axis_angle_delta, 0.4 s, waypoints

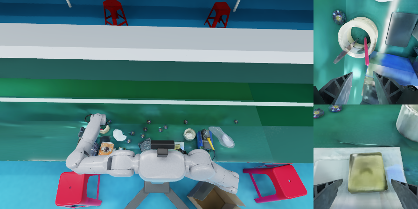R 189 -170 32, 65 2 -76, 2 -100 0, 67. L 352 520 168, 16 34 -93, -97 -10 -20, 30. Camera -119 41 1436, 48 -2 -88, 0 -100 2

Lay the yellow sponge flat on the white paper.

right position: -0.9 -0.1 2.5; rotation: -0.93 -0.04 0.36 0.2; gripper: 6.8
left position: 0.0 0.0 0.0; gripper: 3.0
